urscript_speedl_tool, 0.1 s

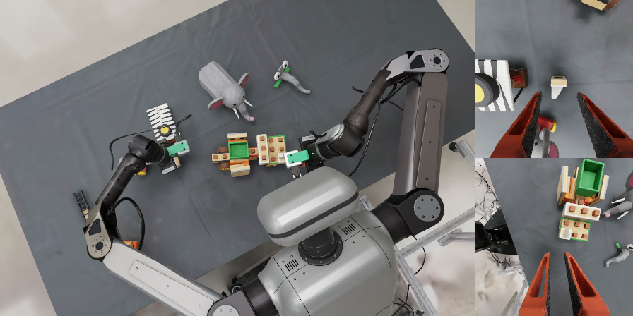R 186 1052 215, -33 94 -1, -23 -7 97, 21. L -229 1203 247, 16 99 7, 38 0 -92, 52. Camera 1281, 0 98 21, 100 0 0

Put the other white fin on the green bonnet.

speedl(in_tool([0.000, 0.000, 0.000, 0.00, 0.00, 0.00]), a=5) # right
rq_move(201) # right
speedl(in_tool([-0.002, -0.001, 0.012, 0.00, 0.00, 0.00]), a=5) # left
rq_move(123) # left
